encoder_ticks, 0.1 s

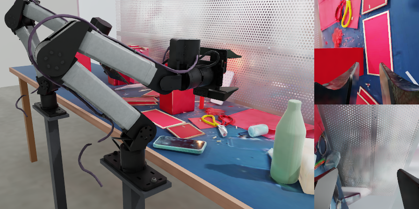R joints -14 44 15 28 -22 -90, 317 -356 229, 99 14 -3, 3 0 100, 86. L joints -55 65 40 -6 10 57, 202 17 165, 33 -79 -52, -73 13 -67, 29. Camera -371 -888 399, 58 75 -30, 79 -61 0
1889,2552,2214,2368,1793,1023,86,1418,2792,2499,1979,2159,2702,29

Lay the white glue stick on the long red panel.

1889,2552,2214,2368,1793,1023,87,1448,2715,2451,1886,2126,2563,30
